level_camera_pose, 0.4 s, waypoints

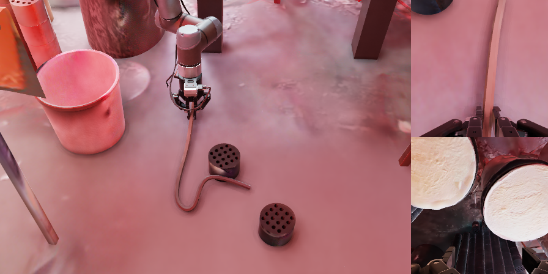R 709 46 1810, 5 89 46, -99 0 11, 88. L -72 1175 1090, -1 99 -17, -100 -1 -1, 16. Camera 1205, -2 76 64, 100 2 0
R677511702505589546401500511088 L482794523499599483400499499016

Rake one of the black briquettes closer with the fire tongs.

L483794525500599484400499499000
